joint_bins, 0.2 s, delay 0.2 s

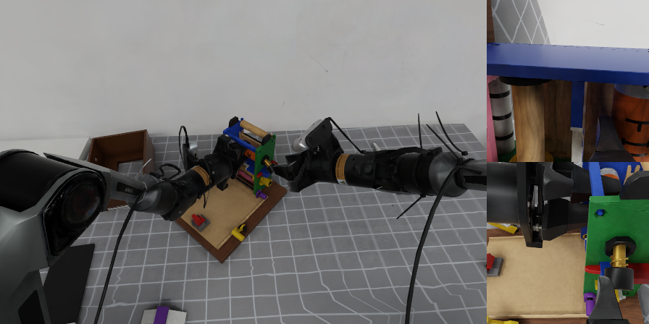R joints 22 104 -52 -63 -29 51, 391 -40 150, 51 68 -52, 75 -65 -11, 38. L joints -22 122 -52 24 -53 -104, 455 51 132, 74 -65 -19, 14 -12 98, 28. Camera 11 38 597, 66 2 -75, 0 -100 -3

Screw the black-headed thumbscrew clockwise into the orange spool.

139 126 133 185 132 60 98 128 128 128 128 128 128 0
